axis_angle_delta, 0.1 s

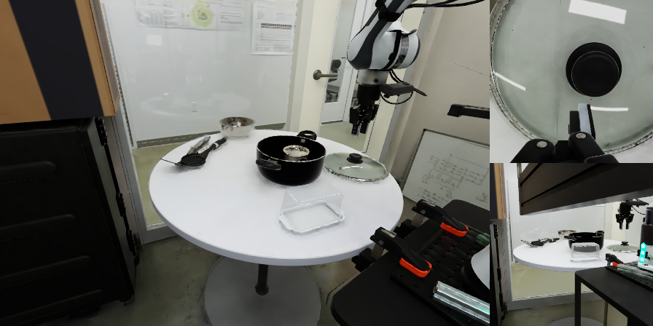R 500 -257 151, -1 0 -100, 0 100 0, 48. Camera 44 552 423, 74 -50 -44, -55 -83 2

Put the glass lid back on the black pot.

position: 0.3 -0.5 -2.2; rotation: -0.38 -0.56 0.74 0.2; gripper: 7.6
